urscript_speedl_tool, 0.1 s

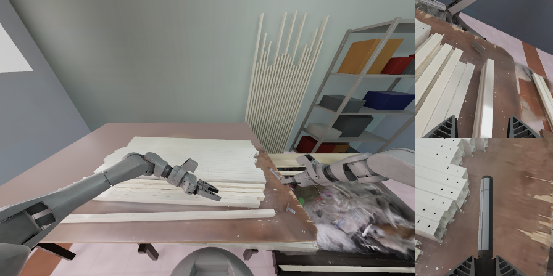R 438 567 427, -19 85 49, 96 5 29, 16. L 42 520 319, 87 47 -13, 8 -41 -91, 47. Base. Camera 652, 0 54 84, 100 0 0

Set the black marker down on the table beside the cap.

speedl(in_tool([-0.057, -0.023, -0.013, 0.17, -0.07, -0.30]), a=5) # right
rq_move(255) # right
speedl(in_tool([0.000, 0.000, 0.000, 0.00, 0.00, 0.00]), a=5) # left
rq_move(165) # left
set_base([0.000, 0.000, 0.00])
